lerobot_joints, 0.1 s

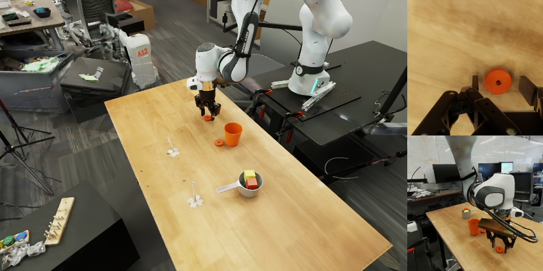R joints -9 33 0 -131 0 162 -32, 507 -79 17, -2 1 -100, -37 93 2, 59. Camera 935 747 755, -32 -66 -68, -89 45 -1
{"j1.pos": -9.4, "j2.pos": 32.9, "j3.pos": 0.3, "j4.pos": -130.5, "j5.pos": 0.2, "j6.pos": 162.5, "j7.pos": -31.6, "grip.pos": 67}

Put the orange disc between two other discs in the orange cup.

{"j1.pos": -9.3, "j2.pos": 32.7, "j3.pos": 0.1, "j4.pos": -131.4, "j5.pos": 0.1, "j6.pos": 163.9, "j7.pos": -31.5, "grip.pos": 62}
